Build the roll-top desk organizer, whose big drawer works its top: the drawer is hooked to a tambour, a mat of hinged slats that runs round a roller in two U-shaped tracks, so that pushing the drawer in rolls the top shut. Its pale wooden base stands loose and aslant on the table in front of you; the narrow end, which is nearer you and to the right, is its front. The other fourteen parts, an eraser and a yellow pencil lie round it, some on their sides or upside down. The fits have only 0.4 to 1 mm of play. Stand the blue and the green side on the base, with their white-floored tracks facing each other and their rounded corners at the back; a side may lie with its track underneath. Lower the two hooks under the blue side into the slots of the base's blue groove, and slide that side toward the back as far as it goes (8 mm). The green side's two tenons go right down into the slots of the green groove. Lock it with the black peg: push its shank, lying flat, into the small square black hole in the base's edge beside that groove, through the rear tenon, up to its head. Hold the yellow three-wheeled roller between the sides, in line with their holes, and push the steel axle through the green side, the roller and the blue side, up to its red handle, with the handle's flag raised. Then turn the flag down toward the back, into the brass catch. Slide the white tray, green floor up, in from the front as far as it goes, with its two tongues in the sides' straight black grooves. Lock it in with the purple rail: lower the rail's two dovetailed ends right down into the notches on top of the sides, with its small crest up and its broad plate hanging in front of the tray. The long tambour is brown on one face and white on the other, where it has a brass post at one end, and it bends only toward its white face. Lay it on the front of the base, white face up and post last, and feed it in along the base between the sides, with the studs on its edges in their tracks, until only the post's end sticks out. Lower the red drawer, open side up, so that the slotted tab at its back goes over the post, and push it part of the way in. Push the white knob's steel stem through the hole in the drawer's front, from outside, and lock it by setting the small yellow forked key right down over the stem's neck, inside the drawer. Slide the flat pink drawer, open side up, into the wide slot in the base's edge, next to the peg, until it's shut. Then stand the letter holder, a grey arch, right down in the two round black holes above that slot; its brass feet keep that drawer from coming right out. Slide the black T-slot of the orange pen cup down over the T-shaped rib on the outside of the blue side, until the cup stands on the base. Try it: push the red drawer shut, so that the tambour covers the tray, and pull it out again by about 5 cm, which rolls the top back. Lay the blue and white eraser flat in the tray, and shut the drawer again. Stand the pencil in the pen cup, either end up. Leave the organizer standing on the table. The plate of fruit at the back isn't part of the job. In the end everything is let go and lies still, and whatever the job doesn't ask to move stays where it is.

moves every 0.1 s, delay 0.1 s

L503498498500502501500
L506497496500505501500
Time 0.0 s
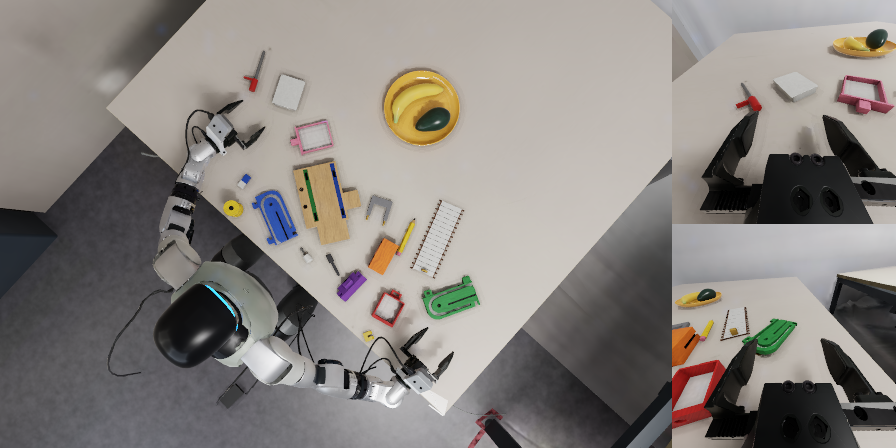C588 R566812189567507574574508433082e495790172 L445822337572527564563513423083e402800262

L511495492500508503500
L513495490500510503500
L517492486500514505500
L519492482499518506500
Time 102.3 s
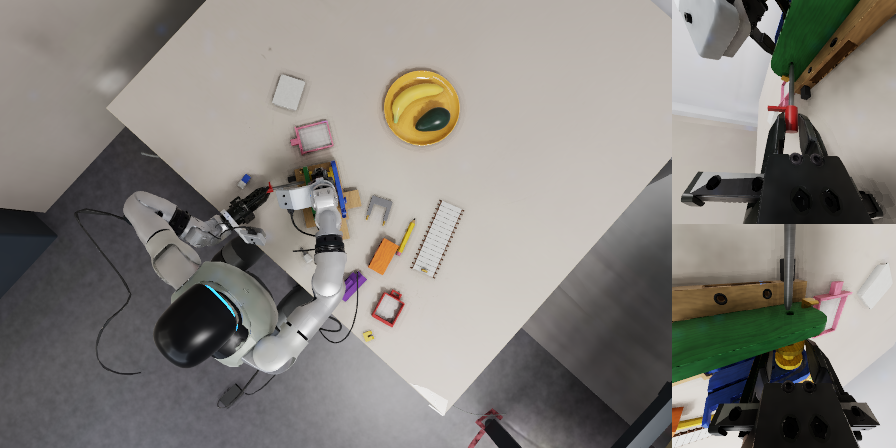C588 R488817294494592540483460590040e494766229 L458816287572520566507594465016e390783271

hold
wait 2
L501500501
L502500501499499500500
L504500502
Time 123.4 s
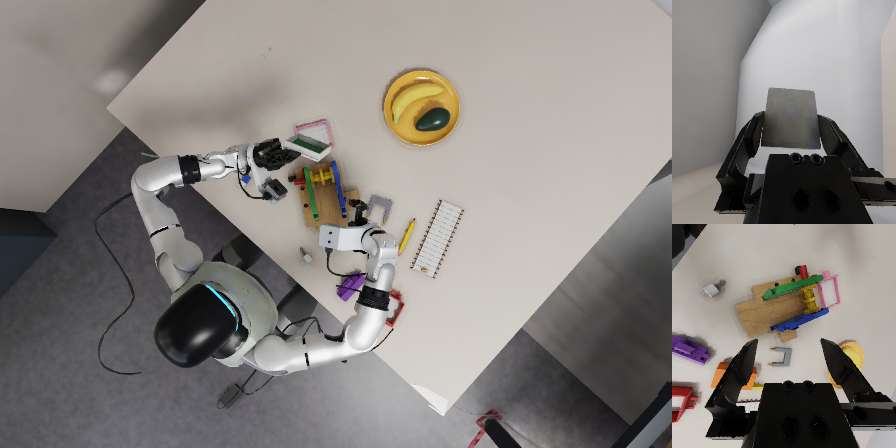C588 R504793267460584536515467593082e512759203 L485754296589455507537580547067e401764284

R492486484496507523500 L499503459521510504490
R493486483497507523500 L497504460521511504490
R492486483497507523500 L496507461520511504490
R491486483497506524500 L495509461520511504490
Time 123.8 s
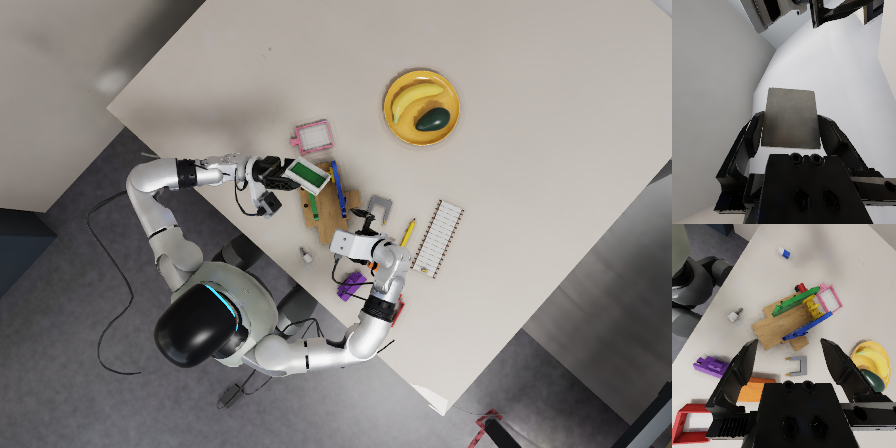C588 R504789261442573537532478592082e513760199 L485757282591462485539570560067e400762283

R491485482497506523500e501496483 L493513462520512504490
R491485482497506523500e501495482 L492514464521512504490
R491487482496506524500 L490517467520512505490
R489487484497506524500 L489518467520512505490
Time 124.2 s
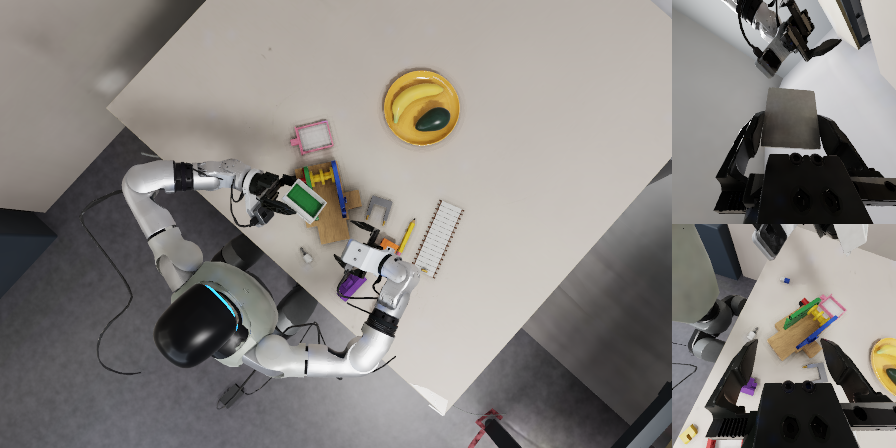C588 R502784254428555542546494589082e513760191 L482764267590476463544557570067e398760282

R490488484496506524500 L489518471518512504490
R490486485497506523500 L489517474517511503490
R489486487497506524500 L492511483512508502490
R490486488497506524500 L495505490508505501490
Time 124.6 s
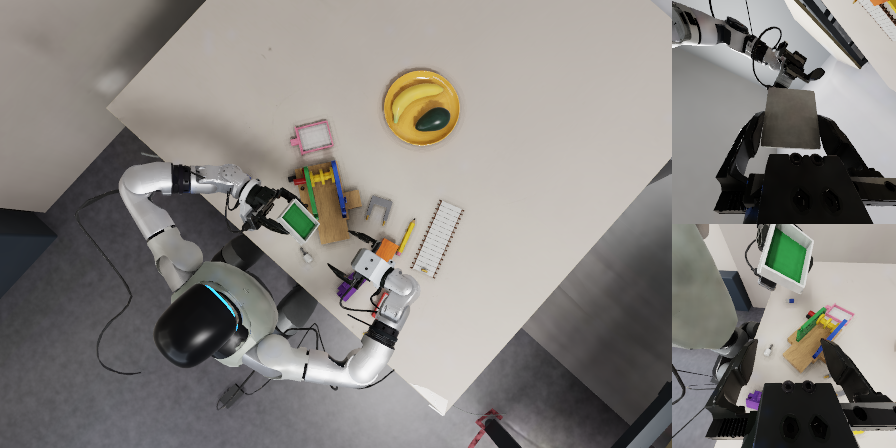C588 R500781249419537546553512584082e512761185 L478771258585489448550546573067e397759282

R488487491497506524500 L497502495504503500490
R488487493497507523500 L497501496504502499490
R486488496497507523500 L497501497504502499490
R484489499497507523500 L497501497503502499490
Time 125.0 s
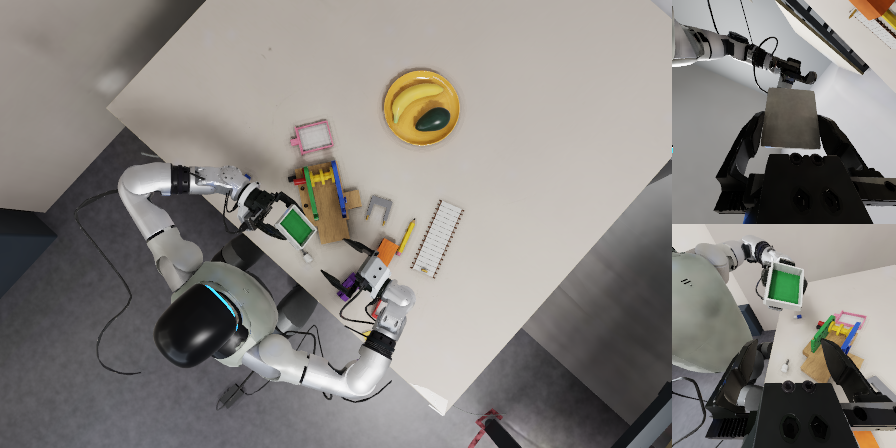C588 R497778246416517552555530578082e511762180 L477772256583493445552543574067e397759282

R484491502498505518500 L498501498503502500490
R486493504499504513500 L498501498
R488495505500502509500 L498500498
R490497504499502507500 L499499499502501499490
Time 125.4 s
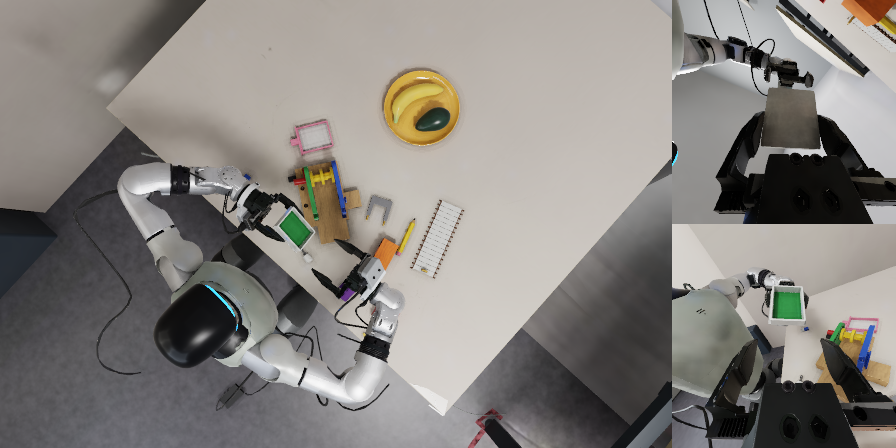C588 R492776247418504556553540575082e510762177 L476773255582495443553542573067e397759282

R492497504500501504500 L499499499
R492498504 L499500499502501499490
R493499505
R492499504 L499499499502501499490
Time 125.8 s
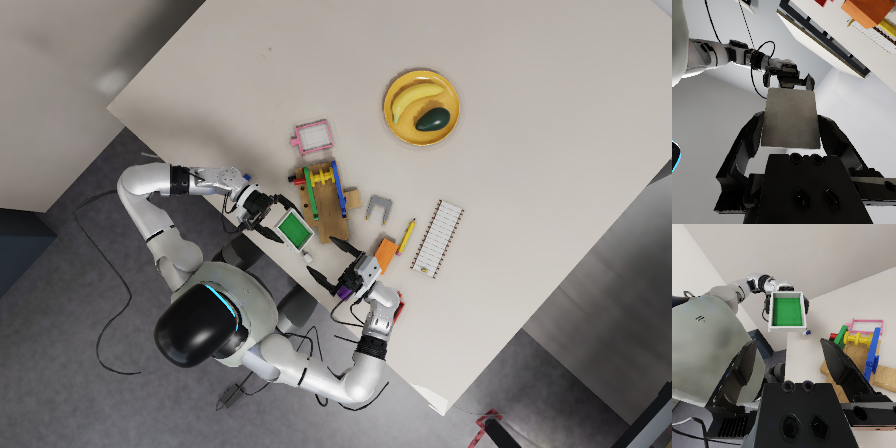C588 R490776248418502557553542574082e510763177 L476774255582496442554541574067e397759282

R495499503
R497499501
hold
L500498500
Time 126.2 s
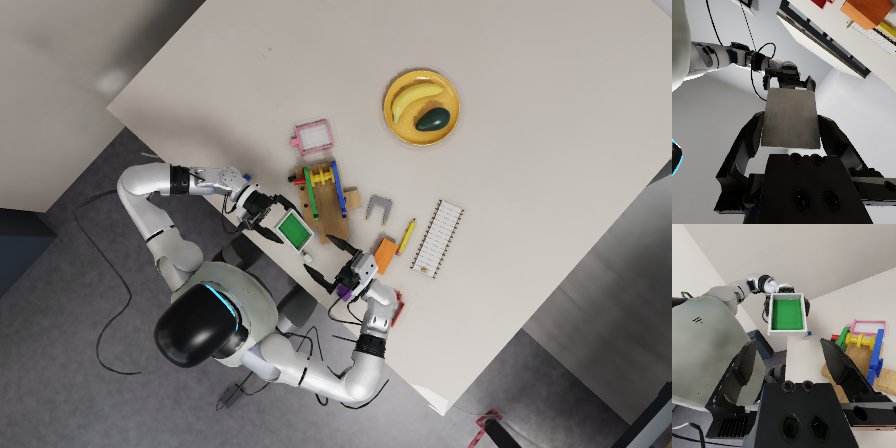C588 R489776249418502557553542574082e510763178 L475774255581496442554540574067e396759282

L500498500
hold
hold
hold
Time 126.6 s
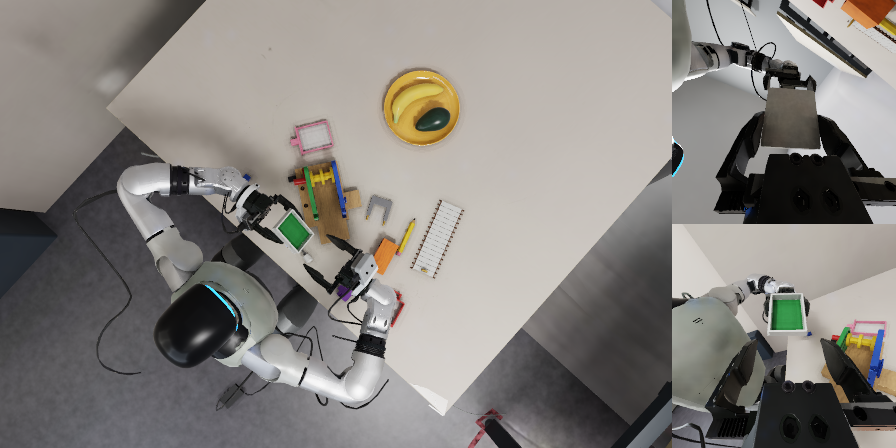C588 R489776249418502557552542574082e510763178 L475774255581496442555540574067e396759281

hold
hold
R493498505500501501496
R488497509
R488497508
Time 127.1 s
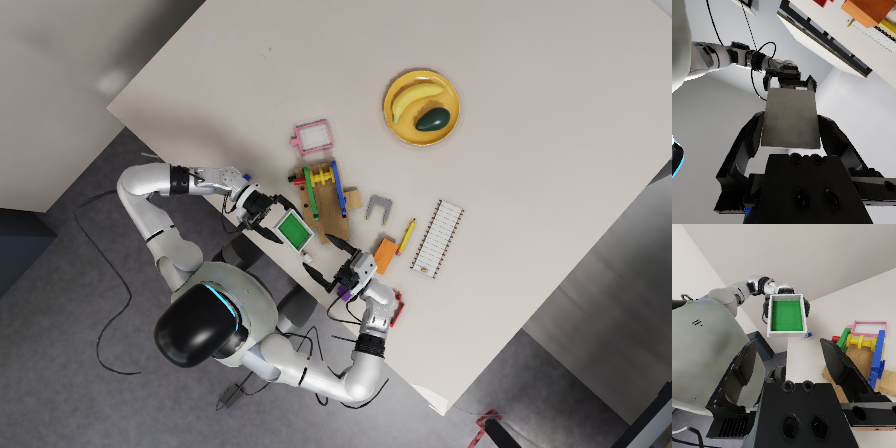C588 R488775250418501558553543574080e510763178 L475774255581496442555539574067e396759281

R490498508501500500494
R491498507501500499494
R490498507
R492497506
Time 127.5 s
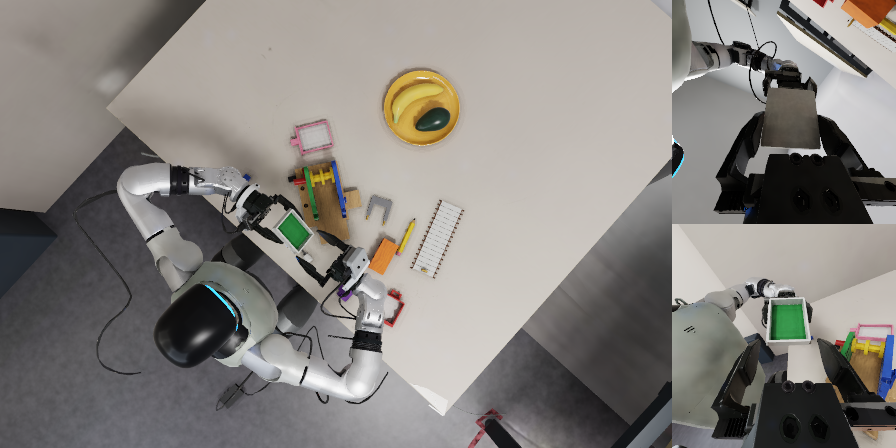C588 R484775253419500558553543573073e511765179 L475774255581496442555539574067e396759281

R493498505
R494498505
R493499505
R495499504
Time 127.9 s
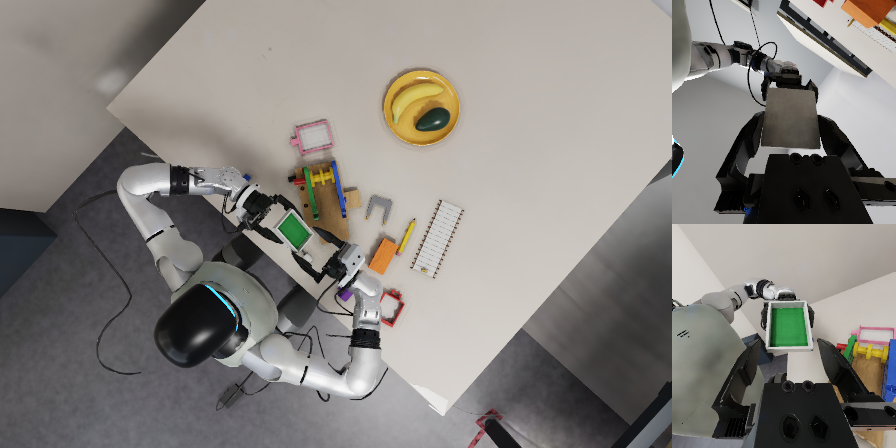C588 R482775254419500558553542574073e511765180 L475774255581496442555539574067e396759281

R496500502
R497500502
R497500501500500500460
R498500501500500500460e499505500
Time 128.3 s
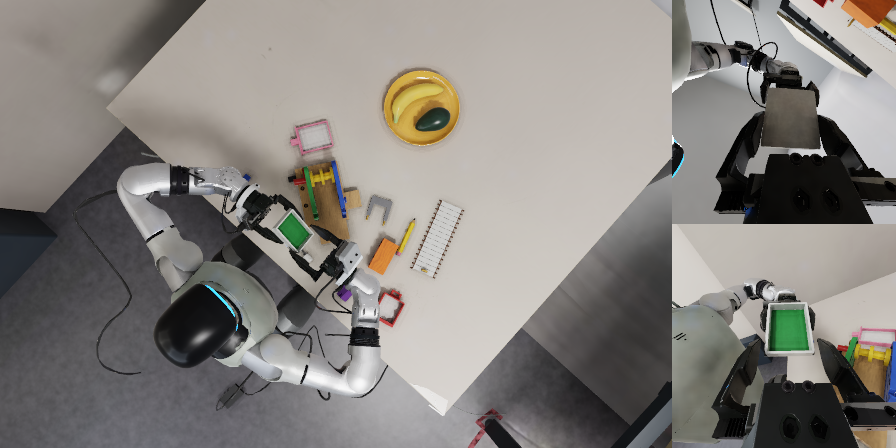C588 R481775255419500559553542574060e511766181 L475774255581496442555539574067e396759281

R499500500500499500460
R499499500500499499460
R500499500500499499460
hold
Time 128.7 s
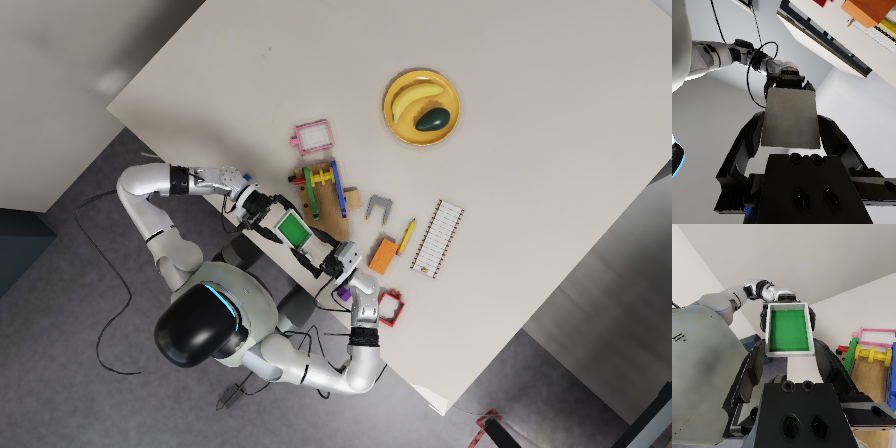C588 R481775255419500559553542574060e511766181 L475774255581496442555539574067e396759281

hold
hold
hold
L500500500500500500514
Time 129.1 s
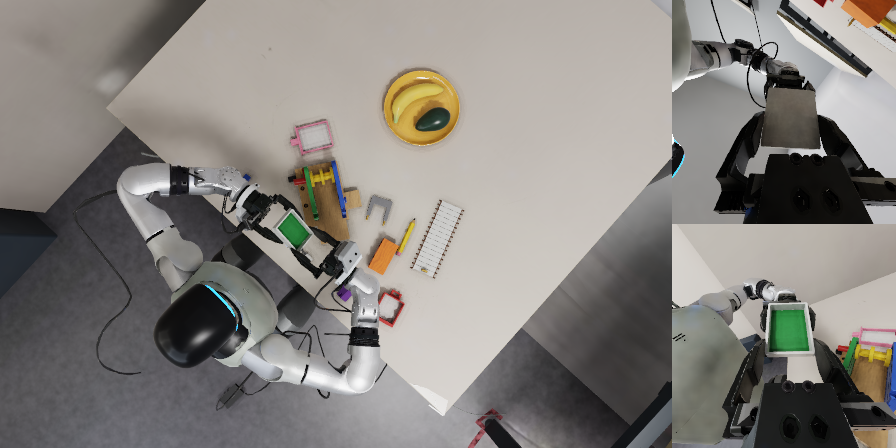C588 R481775255419500558553542574060e511766181 L475774255581496442555539574067e396759281

L500500500500500500512
L500500500500500500510
hold
hold
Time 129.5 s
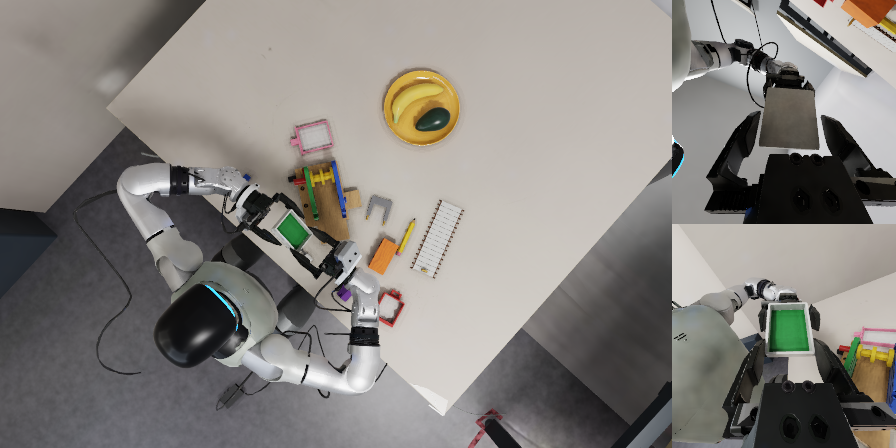C588 R480775255418500558552542574060e511766181 L475774255581496442555539574077e396759281

hold
L492500506
L484500512
L479495518
L480490519
R502501493499502499490 L485478520497497499500
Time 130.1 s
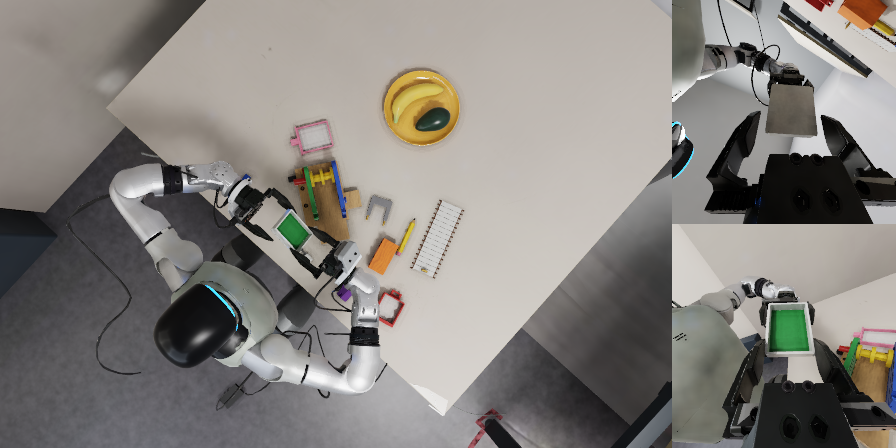C588 R480775255418500558552542574060e511766180 L470773258580497441556538574077e393755279

R504501486497503498490 L490470519495494499500
R505504480496504496490 L494463520492491498500
R504507478496505495490 L496460520490489498500
R505509478497505494490 L497460520489488498500
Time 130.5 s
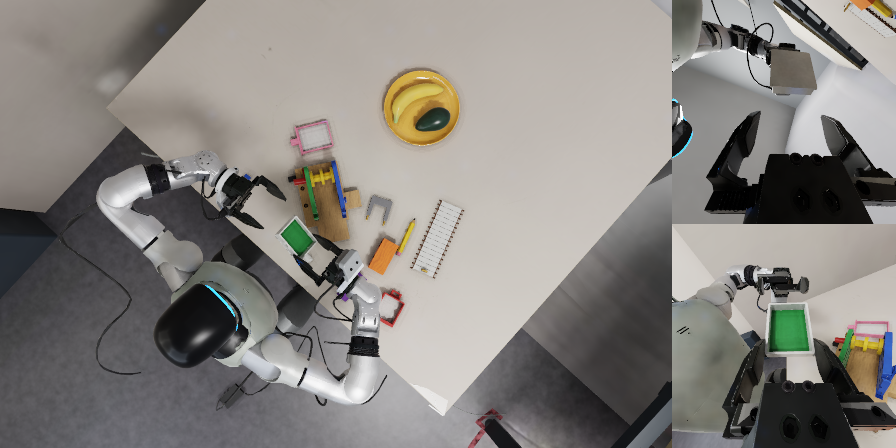C588 R483776251421506561558542570060e509763175 L467763264584494447551541576077e389749275

R507514479497506493490 L498460521489488498492
R509519480496506492490 L499460523488488499492
R510523480496507491490 L499460525488488499495
R506517486497504494490 L499472519491491499500
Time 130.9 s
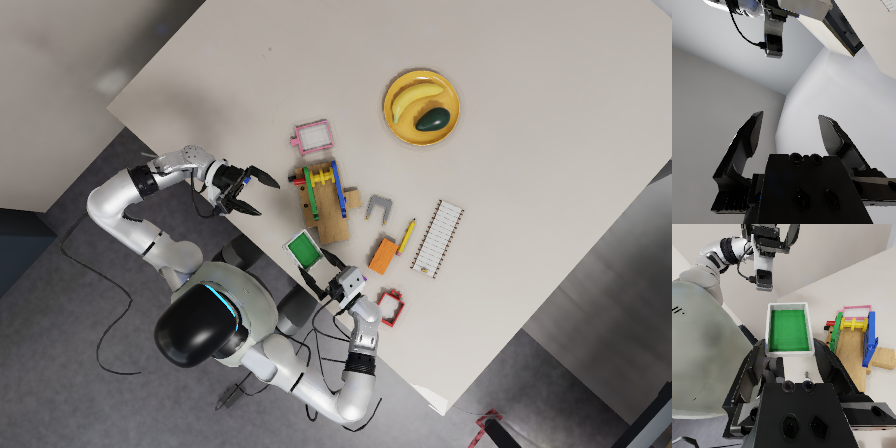C588 R487781242429518568569538562060e505758167 L466748272591487461540550577070e387745270

R508522488497506493490 L499473520491490499495
R513528487496508492490 L500470524489488500495
R514530485495509491490 L500469525489487500500
R516532488496510490490 L501470526487487500495
